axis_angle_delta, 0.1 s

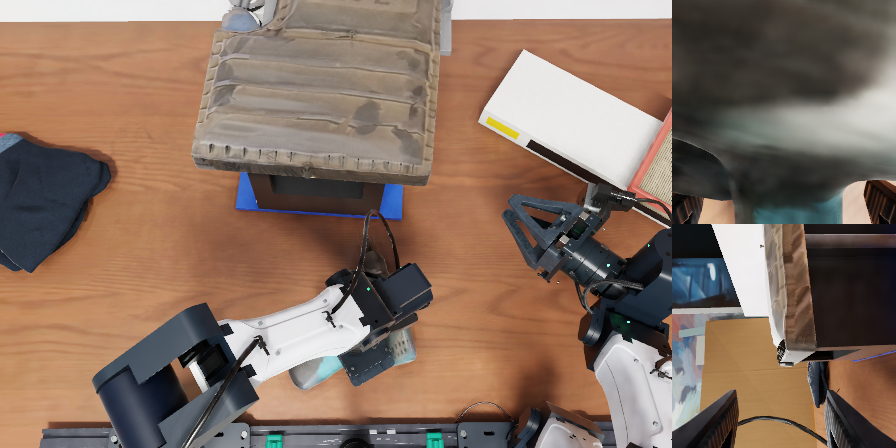R 293 -209 210, 68 73 -9, -7 -6 -100, 42. L 152 1 19, 0 0 -100, -88 -48 0, 78. Camera 20 31 898, 35 -1 -94, -1 -100 1

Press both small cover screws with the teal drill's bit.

right position: 0.0 0.0 0.0; rotation: 0.22 0.96 0.17 0.1; gripper: 4.2
left position: -0.4 0.9 -0.9; rotation: 0.87 0.23 0.44 1.4
